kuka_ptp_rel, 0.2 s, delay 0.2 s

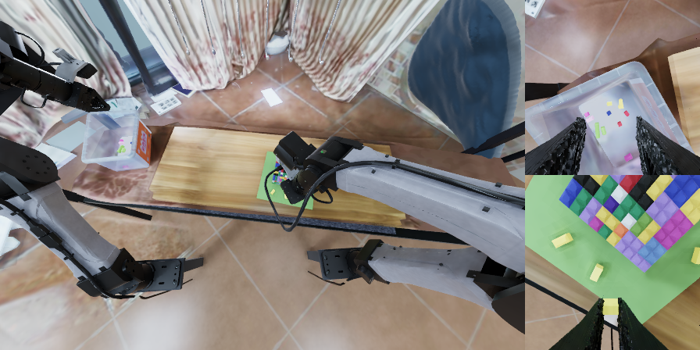R joints 40 88 57 -54 2 14, 211 -141 59, 8 3 -100, 42 -91 1, 14. L joints 22 135 140 -77 16 41, 497 464 160, 38 -15 -91, -37 -93 -1, 44. Camera 60 -23 555, 40 -4 -92, -5 -100 2

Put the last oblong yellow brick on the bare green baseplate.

R: PTP_REL {A1 0.05, A2 0.52, A3 -1.26, A4 1.79, A5 0.26, A6 0.92}
R: GRIP(7.6)
L: PTP_REL {A1 0.00, A2 -0.14, A3 -0.30, A4 0.08, A5 0.00, A6 0.00}
L: GRIP(45.0)
